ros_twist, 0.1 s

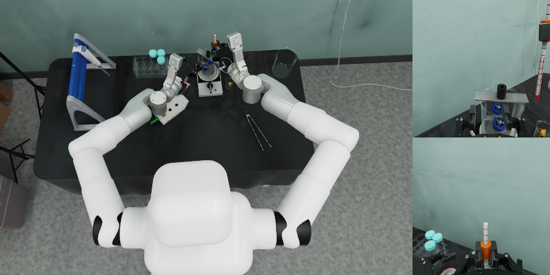R 672 -53 291, 87 46 -19, 47 -88 -1, 14. L 677 35 177, 85 -50 -16, -51 -86 -1, 41. Camera -42 -16 1229, 34 0 -94, 0 -100 0

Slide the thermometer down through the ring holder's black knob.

right_twist: {linear: {x: 0.113, y: 0.051, z: 0.049}, angular: {x: 0.18, y: -0.30, z: -0.01}}
right_gripper: {position: 0.000}
left_twist: {linear: {x: -0.060, y: 0.169, z: 0.016}, angular: {x: -0.02, y: -0.14, z: 0.34}}
left_gripper: {position: 0.042}
